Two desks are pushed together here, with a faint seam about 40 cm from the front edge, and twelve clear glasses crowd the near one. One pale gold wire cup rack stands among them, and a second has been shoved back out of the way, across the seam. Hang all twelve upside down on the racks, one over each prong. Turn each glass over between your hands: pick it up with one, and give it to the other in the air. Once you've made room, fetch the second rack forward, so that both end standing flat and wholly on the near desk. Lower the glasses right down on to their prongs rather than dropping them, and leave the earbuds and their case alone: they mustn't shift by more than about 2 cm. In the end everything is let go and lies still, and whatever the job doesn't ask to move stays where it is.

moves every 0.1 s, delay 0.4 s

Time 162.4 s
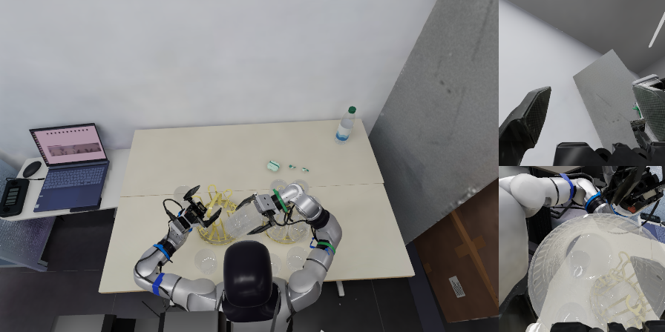C557 R487702329412534466460486590077e554715321 L466679334557419515565534432081e414719296

R525469505495506525490 L522519491483518499500
R527477502496506524490 L525523493483518501500
R528480499496506524490 L527527495482518502500
R529485495497505524490 L530531496482518503500
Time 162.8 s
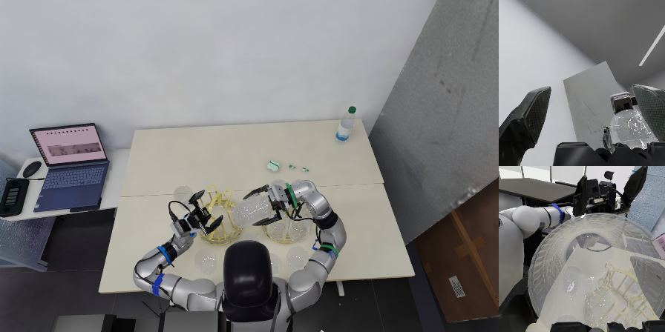C557 R492693333405514472470485594077e558719318 L469679330555418514554522419081e414720296

R530487493497505524490 L532533496482518505500
R530492490497506524490 L533534496482517506500
R530494489497506523490 L533535495482517507500e509521504
R520493490500504516490 L523525497487512505500e506516502
